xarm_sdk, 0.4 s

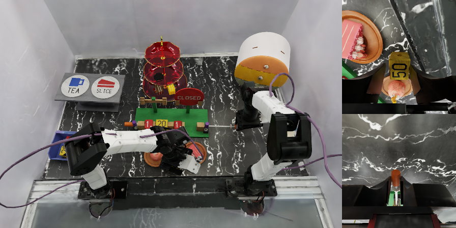R 261 -294 48, -2 -18 -98, -100 4 1, 20. L 99 7 28, -18 -35 -92, -89 46 0, 56. Camera -189 3 940, 51 1 -86, -1 -100 -2
right.set_servo_cartesian([261.3, -294.0, 48.4, 179.5, -10.5, -92.5])
right.set_gripper_position(182)
left.set_servo_cartesian([99.0, 7.1, 28.0, 179.8, -23.2, -117.4])
left.set_gripper_position(504)

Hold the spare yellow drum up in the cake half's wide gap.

right.set_servo_cartesian([261.4, -294.0, 48.5, 179.5, -10.5, -92.5])
right.set_gripper_position(73)
left.set_servo_cartesian([95.9, 8.6, 24.8, 179.4, -23.0, -117.4])
left.set_gripper_position(252)
